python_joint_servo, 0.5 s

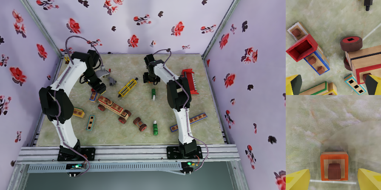R joints 20 135 111 -52 3 15, 483 -132 24, 25 4 -97, 9 -100 -1, 57. L joints -14 113 106 -84 5 30, 355 202 140, -5 -7 -100, -69 -72 9, 78. Camera -121 -44 912, 48 -3 -88, -2 -100 2
right.servo_j([0.356, 2.354, 1.942, -0.912, 0.052, 0.258])
right.gripper.move(0.057)
left.servo_j([-0.244, 1.979, 1.847, -1.463, 0.085, 0.528])
left.gripper.move(0.078)

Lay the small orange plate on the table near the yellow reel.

right.servo_j([0.352, 2.363, 1.924, -0.878, 0.049, 0.250])
left.servo_j([-0.190, 2.053, 1.845, -1.365, 0.008, 0.157])
